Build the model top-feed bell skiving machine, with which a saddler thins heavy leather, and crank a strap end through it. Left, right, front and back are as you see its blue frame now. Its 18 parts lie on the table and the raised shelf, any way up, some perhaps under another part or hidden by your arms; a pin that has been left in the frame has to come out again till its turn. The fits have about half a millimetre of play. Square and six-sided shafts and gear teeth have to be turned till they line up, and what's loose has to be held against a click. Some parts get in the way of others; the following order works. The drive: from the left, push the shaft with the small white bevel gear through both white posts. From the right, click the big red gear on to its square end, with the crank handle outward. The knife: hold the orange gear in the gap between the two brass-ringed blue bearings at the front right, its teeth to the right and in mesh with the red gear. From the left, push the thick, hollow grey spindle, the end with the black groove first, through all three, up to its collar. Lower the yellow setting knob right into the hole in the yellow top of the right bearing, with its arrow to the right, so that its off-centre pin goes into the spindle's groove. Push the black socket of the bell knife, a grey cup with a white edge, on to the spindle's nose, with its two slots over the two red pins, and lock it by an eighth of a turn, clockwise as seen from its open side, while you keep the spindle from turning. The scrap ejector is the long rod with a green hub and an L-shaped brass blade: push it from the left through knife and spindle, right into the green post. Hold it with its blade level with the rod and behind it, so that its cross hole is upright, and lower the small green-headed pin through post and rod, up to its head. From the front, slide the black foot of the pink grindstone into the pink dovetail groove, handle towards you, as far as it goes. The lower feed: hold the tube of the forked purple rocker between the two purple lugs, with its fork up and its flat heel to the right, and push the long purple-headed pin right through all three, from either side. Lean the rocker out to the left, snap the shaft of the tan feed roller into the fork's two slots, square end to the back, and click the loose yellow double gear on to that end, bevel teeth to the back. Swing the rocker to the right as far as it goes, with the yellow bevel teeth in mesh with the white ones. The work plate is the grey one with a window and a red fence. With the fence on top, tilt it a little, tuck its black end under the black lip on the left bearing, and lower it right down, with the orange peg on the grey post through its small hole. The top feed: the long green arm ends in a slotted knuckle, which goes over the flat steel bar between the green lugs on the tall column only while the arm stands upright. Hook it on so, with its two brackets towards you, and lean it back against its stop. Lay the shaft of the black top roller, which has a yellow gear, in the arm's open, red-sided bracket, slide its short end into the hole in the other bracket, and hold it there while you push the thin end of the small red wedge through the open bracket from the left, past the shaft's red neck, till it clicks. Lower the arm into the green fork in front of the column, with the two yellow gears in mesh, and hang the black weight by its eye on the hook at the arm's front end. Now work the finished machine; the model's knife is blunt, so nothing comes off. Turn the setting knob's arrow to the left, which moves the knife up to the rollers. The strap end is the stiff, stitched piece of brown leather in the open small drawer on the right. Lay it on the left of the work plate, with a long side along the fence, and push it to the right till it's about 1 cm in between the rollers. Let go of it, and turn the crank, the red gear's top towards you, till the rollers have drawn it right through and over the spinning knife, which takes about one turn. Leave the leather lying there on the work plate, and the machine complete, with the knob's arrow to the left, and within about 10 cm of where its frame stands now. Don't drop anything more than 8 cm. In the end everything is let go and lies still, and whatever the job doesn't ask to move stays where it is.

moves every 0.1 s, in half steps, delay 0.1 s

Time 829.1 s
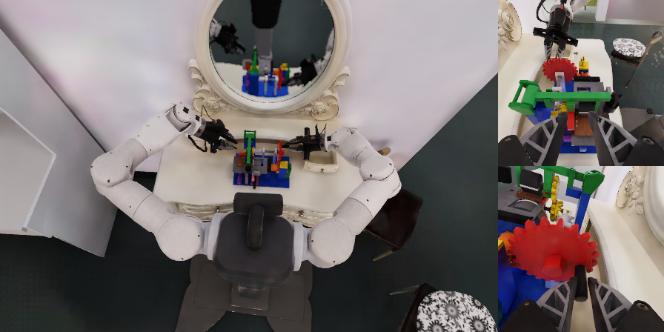C562 R544784426414547518506474597015e604707350 L491753409572569491492496400024e402694348

L540496517501502518500
L550504524498500526500
L550498518500502522500
L546498522502500522500
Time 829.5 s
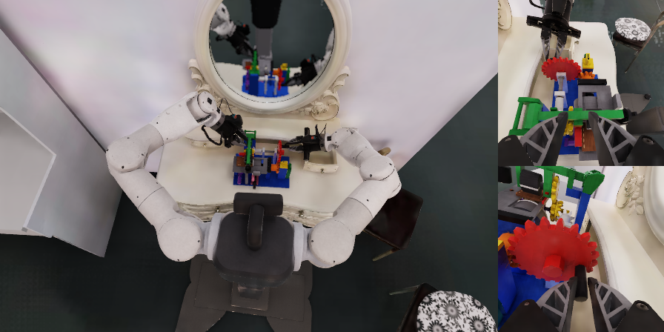C562 R544784426414547518506474597015e604707350 L501753412561579490491494401024e414688357

L554502526500500528500
L548498518502502522500
L542502523500500524500
L552512528499500532500
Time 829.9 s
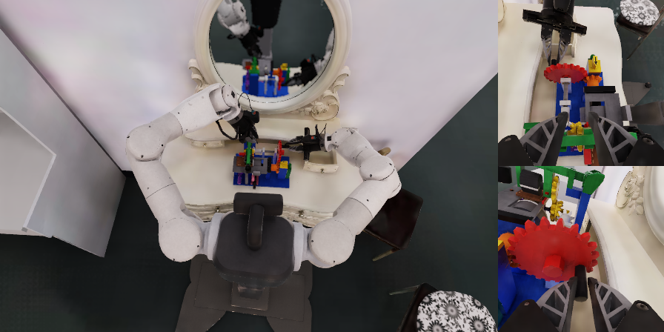C562 R544784426414547518506474597015e604707350 L510754416546588489492492401024e428683364

L542506517502502520500
L528514520502498522500
L532528523501498532500
L543540512499504534500
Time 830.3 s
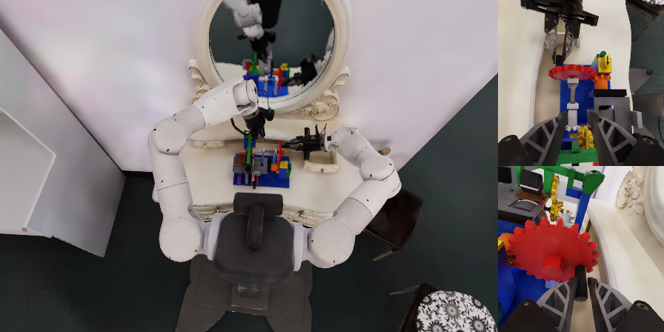C562 R544784426414547518506474597015e604707350 L520757418527595488491490401024e446682368

L520544518500500528500
L511538515500498522500
L509530509499498518500
L505526508501498514500
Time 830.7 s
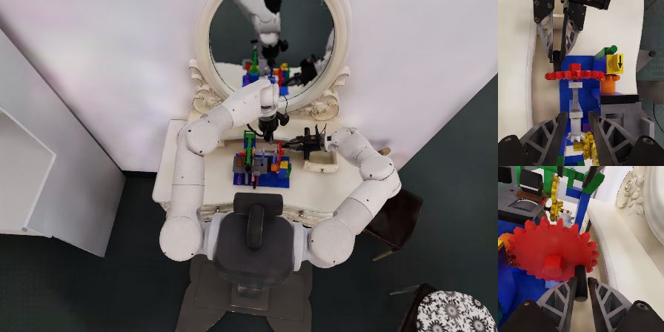C562 R544784426414547518506474597015e604707350 L523764420511599488493488401024e464685370

L502522506501500512500
L500518504501500510500
L502516504500500506500
L500514504500500506500
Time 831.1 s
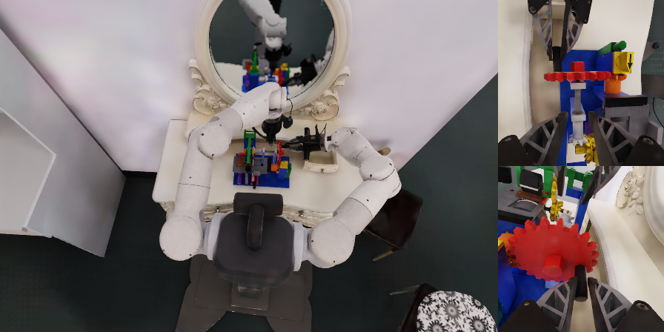C562 R544784426414547518506474597015e604707350 L524768421504599488494488401024e471687370

L500512504500500506500e528504494
L502512502500500506500e528504494
L500508506502500506500
L500508504500500504500
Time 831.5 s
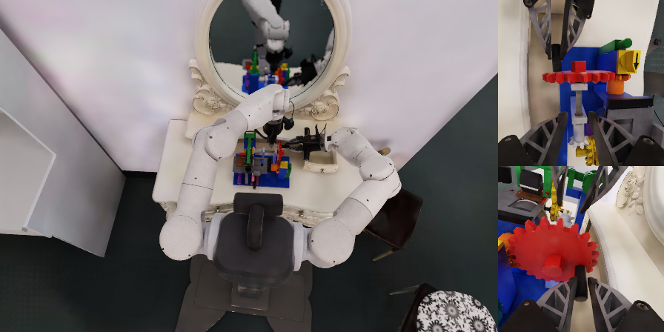C562 R544784426414547518506474597015e604707350 L524770421501599488494488401024e474688369

L498506502
hold
hold
hold
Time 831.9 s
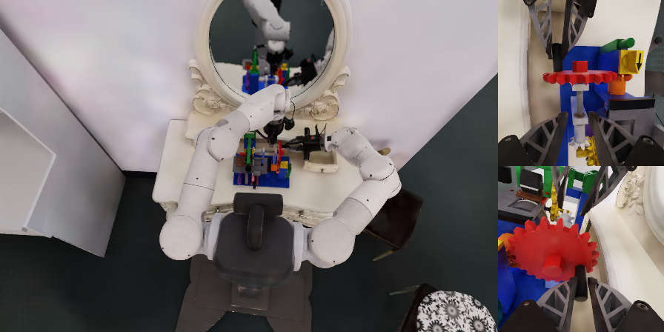C562 R544784426414547518506474597015e604707350 L524770421500599488494488401024e476690369

L498522498
L496540494
L495534492
L500526494500500502500
L500528496
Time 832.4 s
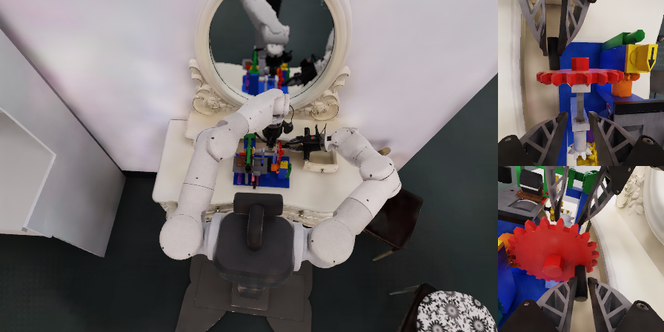C562 R544784426414547518506474597015e604707350 L523776421499599489494489401024e475691370

L499530492
L498524494
L500518496
L500516496
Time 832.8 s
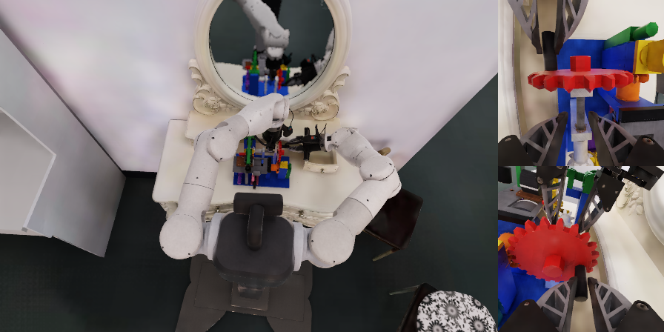C562 R544784426414547518506474597015e604707350 L523781420498599489494489401024e475693370

L500510496
L500508498
L502510498
L502512498
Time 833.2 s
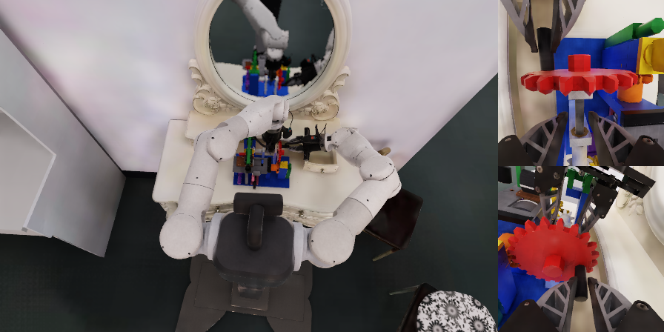C562 R544784426414547518506474597015e604707350 L523783420498599489494488401024e475694371

L502510498
L502508498
L502506498
hold
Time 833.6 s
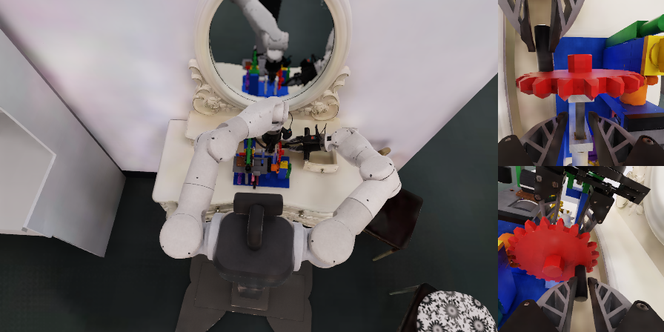C562 R544784426414547518506474597015e604707350 L523785420498599489494488401024e475695371

L502502498500498498476
L502500500500498498476
L500500500500500500489
L500500502502500500491
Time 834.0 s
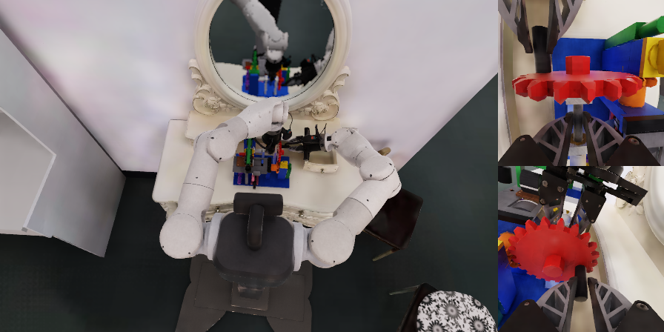C562 R544784426414547518506474597015e604707350 L523785419499599488494488401010e474695371

L500500502502500500491
L500500502500500500491
hold
hold
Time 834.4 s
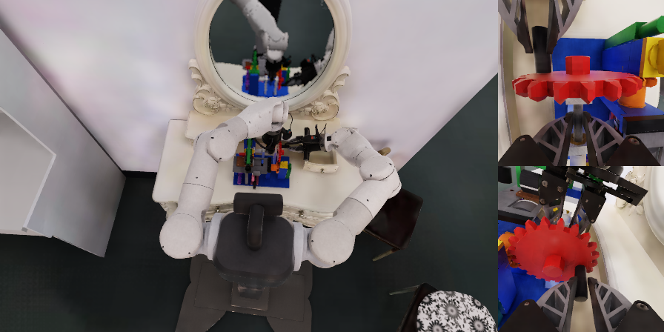C562 R544784426414547518506474597015e604707350 L523785419499599488494488401010e474695371

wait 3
R498500500
R496500500 L502500502
R494500500
R494500500 L504500502
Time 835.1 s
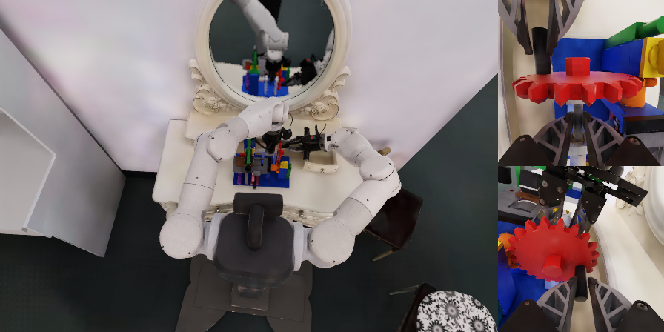C562 R543784426414547518506474596015e604707350 L523785419499599488494488401010e475695371

R494500500 L504500502
R496500500
R494500500 L502500502
R496500500
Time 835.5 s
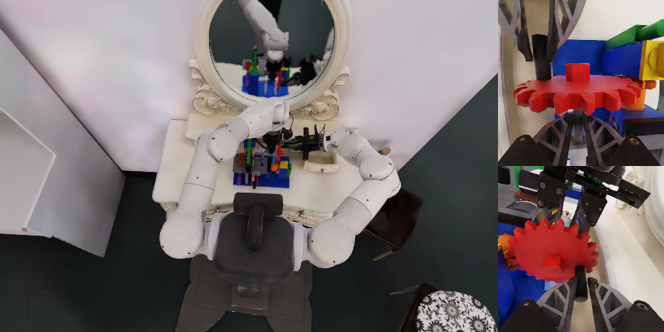C562 R543784426414547518506474596015e604707351 L524785419499599488494488401010e475695371

R496500498
hold
hold
hold
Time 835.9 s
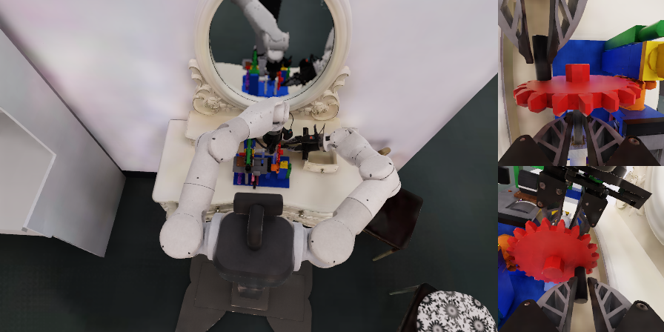C562 R543784426414547518506474596014e604707351 L524785419499599488494488401010e475695371

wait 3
L500500502502500500514
L500500502502500500513
L500500500500500500510
hold
